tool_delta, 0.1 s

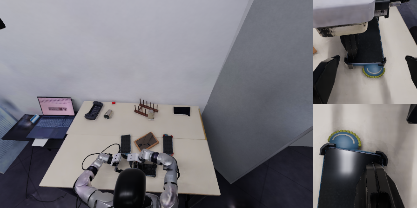R -123 1006 381, -42 91 -4, -7 1 100, 0. L -177 953 354, 90 42 -10, -10 -1 -99, 82. Camera 1036, 2 71 70, 100 -2 0

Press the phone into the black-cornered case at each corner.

R501499496501500501500 L500500500500500500501
